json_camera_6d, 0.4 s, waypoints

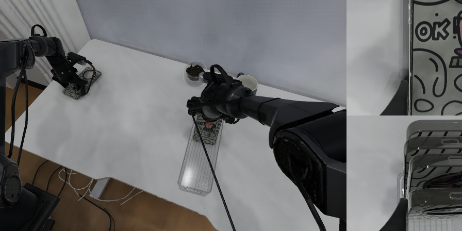R 117 -8 686, 10 16 98, 97 22 -13, 80. L -400 -108 904, 0 54 84, 89 39 -24, 80. Camera 713, 0 -54 -84
{"right": {"position": [0.117, -0.008, 0.686], "rotation": [0.233, -0.964, 0.132, 0.968, 0.216, -0.132], "gripper": 0.080}, "left": {"position": [-0.400, -0.108, 0.904], "rotation": [0.457, -0.749, 0.481, 0.890, 0.386, -0.245], "gripper": 0.080}}

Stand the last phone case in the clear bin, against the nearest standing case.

{"right": {"position": [0.116, -0.007, 0.687], "rotation": [0.233, -0.964, 0.132, 0.967, 0.214, -0.140], "gripper": 0.098}, "left": {"position": [-0.400, -0.109, 0.905], "rotation": [0.457, -0.749, 0.481, 0.890, 0.386, -0.245], "gripper": 0.070}}
